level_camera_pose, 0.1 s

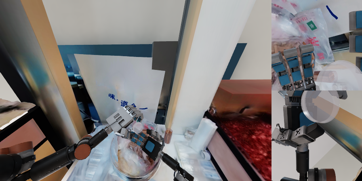R 39 508 404, -57 -81 -13, 81 -52 -27, 99, tips -101 -47 146, -137 -165 143, -109 -182 141, -79 -196 139. L -11 458 405, 21 89 39, 30 -44 84, 55, tips -101 58 140, -113 137 143, -77 138 137, -48 151 131. Base. Camera 846, 0 44 90, 100 1 0
R510627351443419487581448473099t500500500i500500500m500500500r500500500 L497614351521589539530456584055t500500500i500500500m500500500r500500500 B500500500

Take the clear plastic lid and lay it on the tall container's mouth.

R510627351443419487581448473101i500501500m500501500 L498615352522589539530456585053m500499500r500499500
